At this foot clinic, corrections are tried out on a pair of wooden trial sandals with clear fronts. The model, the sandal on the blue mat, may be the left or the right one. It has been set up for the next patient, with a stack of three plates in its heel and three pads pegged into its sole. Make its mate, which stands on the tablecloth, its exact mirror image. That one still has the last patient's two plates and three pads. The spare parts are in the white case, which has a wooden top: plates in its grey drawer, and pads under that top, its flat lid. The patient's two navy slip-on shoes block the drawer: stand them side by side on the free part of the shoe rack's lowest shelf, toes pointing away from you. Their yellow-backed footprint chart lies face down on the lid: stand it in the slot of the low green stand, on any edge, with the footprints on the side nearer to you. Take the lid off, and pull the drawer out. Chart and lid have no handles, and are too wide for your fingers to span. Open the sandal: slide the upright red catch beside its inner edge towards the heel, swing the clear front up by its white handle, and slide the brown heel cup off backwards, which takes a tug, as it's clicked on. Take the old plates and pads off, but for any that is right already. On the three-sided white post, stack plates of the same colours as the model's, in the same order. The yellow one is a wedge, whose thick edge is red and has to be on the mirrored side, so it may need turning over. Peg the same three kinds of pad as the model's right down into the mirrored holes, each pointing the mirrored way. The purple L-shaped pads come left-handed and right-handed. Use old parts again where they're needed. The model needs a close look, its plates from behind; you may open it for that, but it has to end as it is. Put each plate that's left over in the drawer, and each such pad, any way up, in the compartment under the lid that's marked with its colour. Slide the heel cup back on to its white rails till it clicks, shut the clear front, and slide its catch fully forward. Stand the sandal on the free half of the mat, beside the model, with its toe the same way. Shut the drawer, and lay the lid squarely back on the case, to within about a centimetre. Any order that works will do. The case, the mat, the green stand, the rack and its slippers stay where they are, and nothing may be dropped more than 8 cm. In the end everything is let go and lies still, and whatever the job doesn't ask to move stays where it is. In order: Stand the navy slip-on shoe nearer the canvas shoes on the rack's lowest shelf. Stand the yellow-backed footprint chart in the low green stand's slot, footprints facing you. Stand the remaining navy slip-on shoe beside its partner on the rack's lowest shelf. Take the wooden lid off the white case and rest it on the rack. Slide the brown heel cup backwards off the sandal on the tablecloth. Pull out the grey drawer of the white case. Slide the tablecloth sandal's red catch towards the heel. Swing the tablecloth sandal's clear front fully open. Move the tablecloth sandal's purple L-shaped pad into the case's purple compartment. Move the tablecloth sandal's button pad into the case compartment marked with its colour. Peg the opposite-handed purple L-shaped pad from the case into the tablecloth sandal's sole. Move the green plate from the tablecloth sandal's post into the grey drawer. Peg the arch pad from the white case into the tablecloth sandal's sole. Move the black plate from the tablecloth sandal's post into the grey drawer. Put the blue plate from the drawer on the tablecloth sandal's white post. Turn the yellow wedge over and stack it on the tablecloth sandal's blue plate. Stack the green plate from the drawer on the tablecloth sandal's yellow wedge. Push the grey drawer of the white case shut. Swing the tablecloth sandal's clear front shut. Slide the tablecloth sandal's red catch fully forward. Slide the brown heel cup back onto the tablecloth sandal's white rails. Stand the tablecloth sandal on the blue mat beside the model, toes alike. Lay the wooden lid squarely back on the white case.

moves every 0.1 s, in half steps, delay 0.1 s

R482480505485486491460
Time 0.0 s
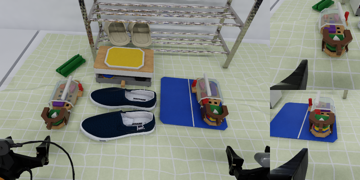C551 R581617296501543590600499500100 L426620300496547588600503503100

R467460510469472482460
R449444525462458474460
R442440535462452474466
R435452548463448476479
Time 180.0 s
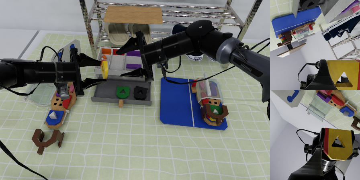C551 R493590345411546505522552417065 L473597347586534539478456587051

R633526484557492449500 L456526468516518533490
R635526486559492446500 L458548462523528549490
R637526482557490445500 L460562462527536559490
R639524480555490443500 L456566466530540562490
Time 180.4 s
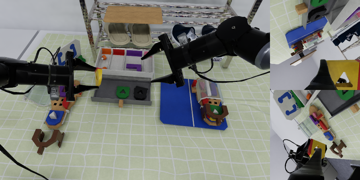C551 R514591342426564519541567438065 L468602343583546533496447585051

R639524476553488439500 L446564475532540562490
R639524472550486437500 L441560481532540562490
R638524468548484435500 L435554486532542562490
R636522464546482435500 L431550488532544562490
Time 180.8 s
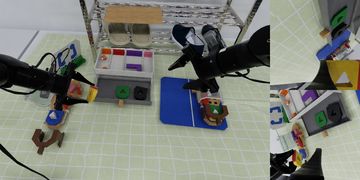C551 R536593337446576536566565463065 L461612337571567522534440572051

R632522460542480433500 L425546492530546560490
R630520458540480432500 L424540494530546560490
R624520455536480428500 L420534499528548561490
R621518453534480426500 L418530501527550559490
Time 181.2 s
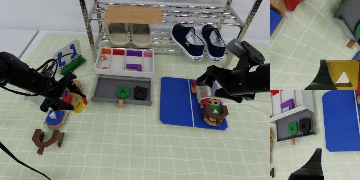C551 R556594330468580551588545485065 L451620335552584516569447549051

R615518451530478426500 L414522505525552559490
R611518449526478426500 L414518509525552559490
R576514468517484449500 L413512513523552559490
R541508486508492471500 L413510515521552557490
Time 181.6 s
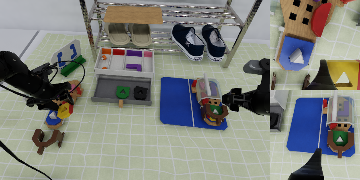C551 R573596321492578562600510501065 L439624334530594515593468519051

R518504499503498486500 L431518516517542545490
R510504501502500494500 L449530515514530533490
R508506502 L471524510509516518490
R506506500 L484518503503506510490
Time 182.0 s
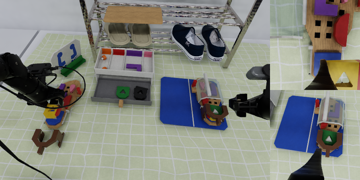C551 R576596320496577564600502503065 L430627336512598518599489495051

R504504500 L490510499
R504502500 L490506499
L492506500
L494506500
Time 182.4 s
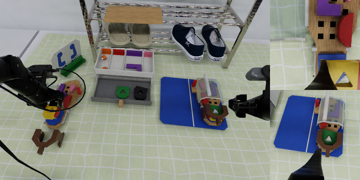C551 R577597320496577564600502503065 L429628336511598519599491492051

L496504498
L496504498
hold
hold
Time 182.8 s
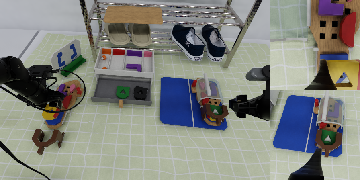C551 R577597320497577564600501503065 L429629336510598519599492492051

hold
L500504498502500500490
L498506496
L498508498
L500508500
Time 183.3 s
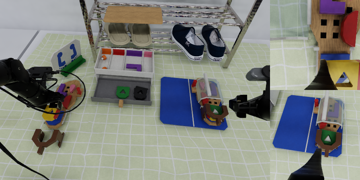C551 R577597320497577564600501503065 L428630336509598519599492493051

L500508502
L500508504
L502510504
L502508504
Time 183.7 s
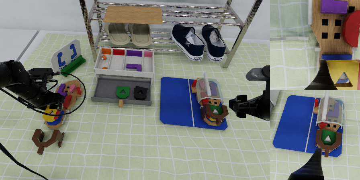C551 R577597320497577564600501503065 L428632336509598519599492493051

L502514504
L502518502
L502522502
L504522500
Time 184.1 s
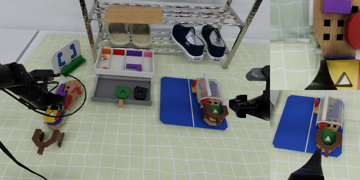C551 R577597320497577564600501503065 L428634336508598520599493493051

L504514500
L504506500
L502502502
hold
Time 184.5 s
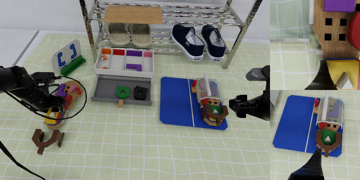C551 R577597320497577564600501503065 L428636336508598520599493492051

hold
hold
hold
hold
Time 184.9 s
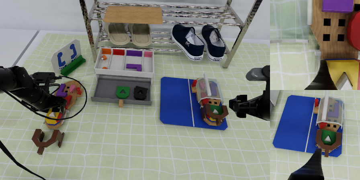C551 R577597320497577564600501503065 L428636336509598520599492492051

hold
L500500500500500502517
L500500500500500502517
L500500500500500500514
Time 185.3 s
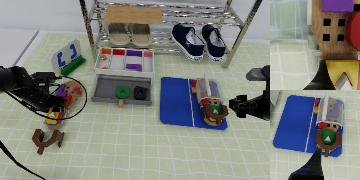C551 R577597320497577564600501503065 L428636336509598520599492492059

hold
hold
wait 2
L502476500502500502500
L506452502
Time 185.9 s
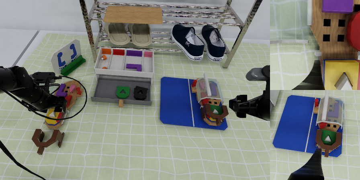C551 R577597320497577564600501503065 L428636336509598520599492492067

L535422516510504501500
L564402528516508501500
L599412542514510499500
L617430551508508500500
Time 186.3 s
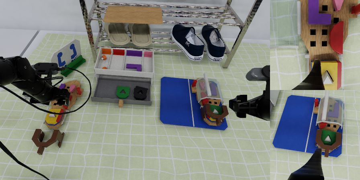C551 R577597320497577564600501503065 L435626340509596525599493489067

L629466551498504502500
L635498548490502505500
L635520544486498507496
L635528540488494507500
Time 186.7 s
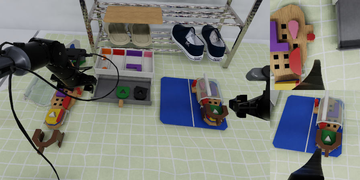C551 R577597320497577564600501503065 L457621349509596525599495485066

L634530538492490508500
L632532538496488508500
L612528532500486508500
L590522525502486506500
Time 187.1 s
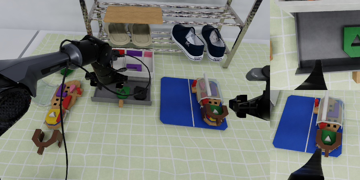C551 R577597320497577564600501503065 L480627357504598521599499489064

L549510513502490504500
L518500507502494502500
L502494502
L498492502
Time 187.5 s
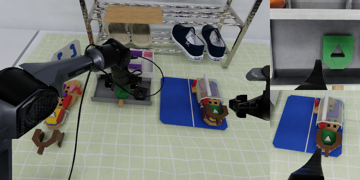C551 R577597320497577564600501503065 L489631359501598522600500493064

L500492502
L500492502
L500494500
hold
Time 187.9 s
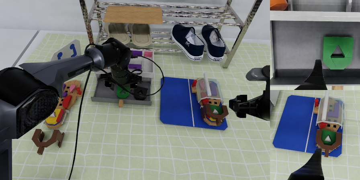C551 R577597320497577564600501503065 L489630359501597523600501494064

hold
hold
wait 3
L500520508498502502500
L501540516
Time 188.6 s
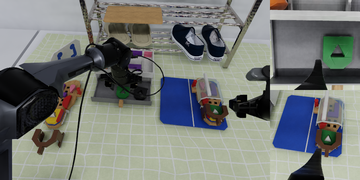C551 R577597320497577564600501503065 L489630359500597522600501494064

L499550516
L499552514
L499532512
L498518506
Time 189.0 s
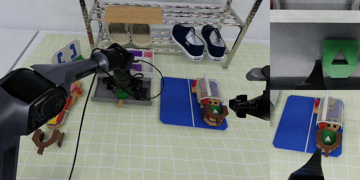C551 R577597320497577564600501503065 L490637360499598521600502493064

L496510504
L494508504
L494508504
L494508502
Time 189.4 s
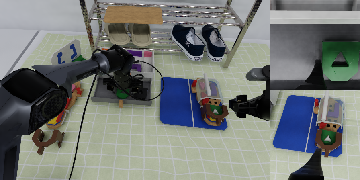C551 R577597320497577564600501503065 L490637361500598521600502493064

L494506502
L496504502
L498502502
hold
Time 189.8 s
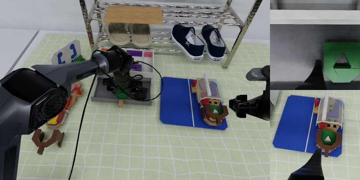C551 R577597320497577564600501503065 L489638361500598522600502493064

hold
L500500500500502500460
L500500500498502500460
L500500500500502500460
L500500500500500500460
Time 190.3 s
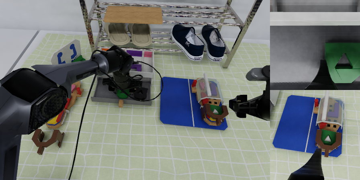C551 R577597320497577564600501503065 L489638361500598522600502492051

L500500500498500500460
L500478500
L500456500
L478432495
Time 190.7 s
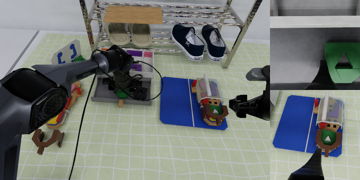C551 R577597320497577564600501503065 L489637362499598522600502492051

L457414492496500498490
L411424487494502494490
L377444481492502492490
L356468464492504492490
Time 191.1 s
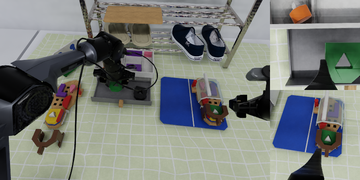C551 R577597320497577564600501503065 L479627361500598519600502491051

L353484452493504490490
L362488440497504488490
L370488433501504486490
L379490421503502486490
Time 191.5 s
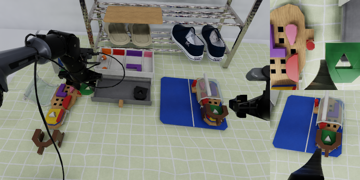C551 R577597320497577564600501503065 L453625352505599513599497490051

L387494412507502488490
L404502407509500489490
L418508407511500489490
L450522437510500493490
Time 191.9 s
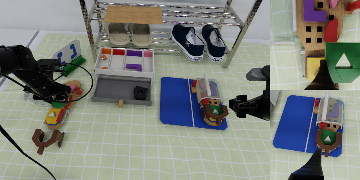C551 R577597320497577564600501503065 L433625337511598515599490491051

L476532465508500496490
L495522490506500498490
L502508500506498498490
L502498504
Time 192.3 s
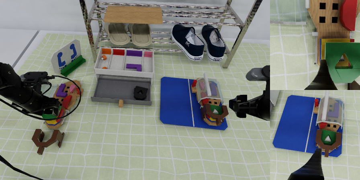C551 R577597320497577564600501503065 L428630329513598517599488490051

L504496504
L504494502
L504494502
L504496502
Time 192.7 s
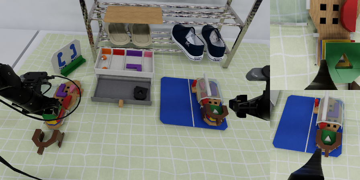C551 R577597320497577564600501503065 L428630330513597518599488491051

L502498502
hold
hold
hold
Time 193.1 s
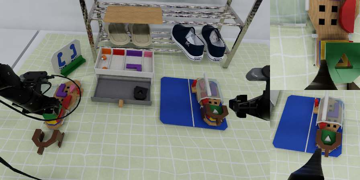C551 R577597320497577564600501503065 L428629330514597519599488491051

L500500498498502496490
L498502496494504494490
L498506496494504494490
L500510496494502496490
L502512498
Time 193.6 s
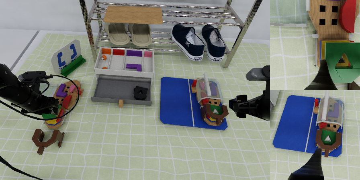C551 R577597320497577564600501503065 L427629330516597518599486490051

L502512502
L502514502
L502514504
L500518504
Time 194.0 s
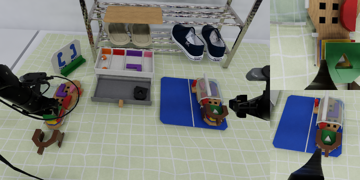C551 R577597320497577564600501503065 L428631330516597517598485490051

L500522502
L502518500
L502514498
L502508500
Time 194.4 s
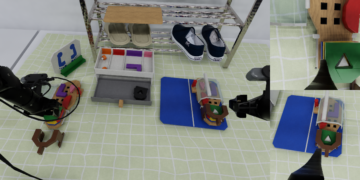C551 R577597320497577564600501503065 L427632330516597517598485490051

L502508498
L502508498
L502508500
L502506500
hold
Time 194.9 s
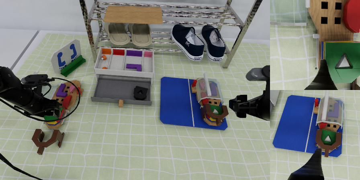C551 R577597320497577564600501503065 L427633330517597516598485490051

hold
hold
hold
R470504532490500503467 L500500500500500500517
R438510564482502505467 L500500500500500500517
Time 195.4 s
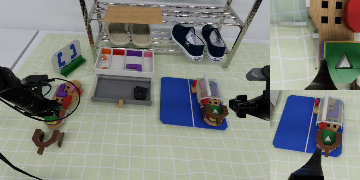C551 R577596321497577564600501503058 L427633330517597516598485491052

R405518588478504505480 L500500500500500500514
R389528591476508503500
R376536581480510499500 L498472502502500500500
R370540572486510499500 L498446502506500500500
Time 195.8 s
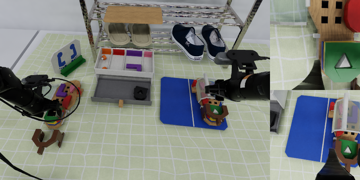C551 R561600334496584555600503502032 L427633330517597516598485490067

R365546558490510497500 L496400506522500501500
R365550548494510496500 L492366508538498502500
R362552534498510496500 L482362509544498493500
R361556524502508496500 L477368509543498483500
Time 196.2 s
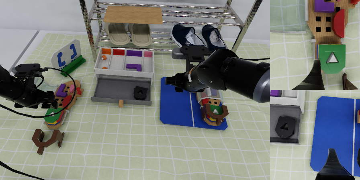C551 R538608344499586550600502499032 L427619332516594530598486489067

R360558512506508496500 L463412520534502466500
R360560504508508496500 L456450533527504454500
R361560490510506497500 L431476548531502448460
R363562482512506499500 L411490557537498446460
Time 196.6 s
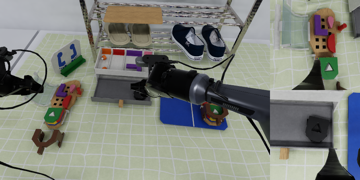C551 R514618346502585553600500496032 L418606336532582548595470488060

R366564472514504501500 L391510554541492448470
R370564463514504501500 L381526549541486452489
R416542473510504501500 L402564532525484452500
R463520486506504500500 L427596518511486453500
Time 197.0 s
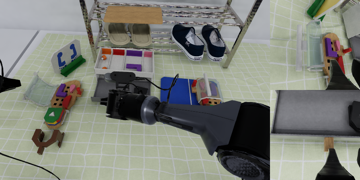C551 R491629341500581558600502497032 L399612344548559565583445488024

R496502498504506498500 L458602506502492460500
R504496504502506498500 L478592501498494464500
R504498504 L492546500501498478500
L498510500503502490500
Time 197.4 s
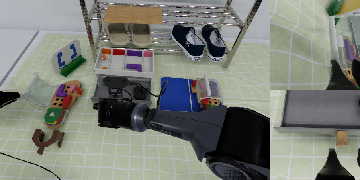C551 R488630340500580560600503496032 L391631345555549568569428496024

L500488502508504498500
L502482502508504498500
L504484500506504498500
L504486500506502498500
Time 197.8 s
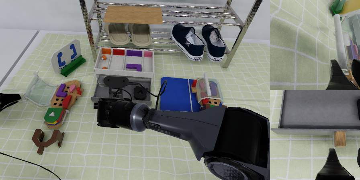C551 R489630340502580560600502495032 L391633345556547568568427495024

L502488500
L502492500
L502496500
hold
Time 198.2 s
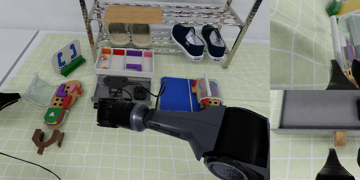C551 R489630340502580560600502495032 L391632345556545569567426494024

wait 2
R501522514 L511508513
R502542528500502500500 L522518529500500504500
R502550536 L526524535
R502548540 L528530534
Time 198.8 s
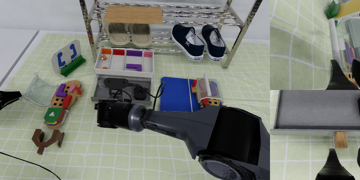C551 R489634342504580560600500494032 L392631348556544570568427492024

R500528528 L517528519
R497510516 L511522509
R494500506 L506516502
R494496504 L504514500
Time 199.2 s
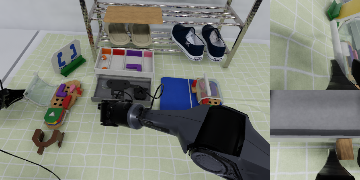C551 R490640346505580559600499493032 L394633351555545570568428492024

R494498504500500504468 L506516500
R496498504500500504468 L506514500
R498498502500500502483 L504512500
R500500502500500502484 L502508500
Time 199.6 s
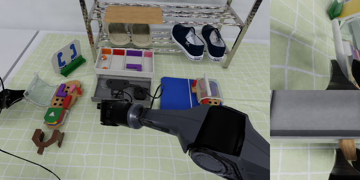C551 R490639346503580560600501493016 L395634351555545570569428493024

R500500502500500502484 L502504500
R500500502500500500484
R501498524
R503496548
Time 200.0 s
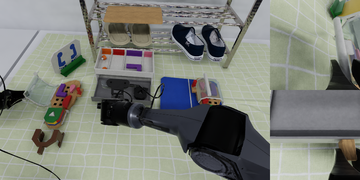C551 R490639347503580560600501493016 L395635351555546569569428493024

R504496568
R506494574
R506494572
R506494570
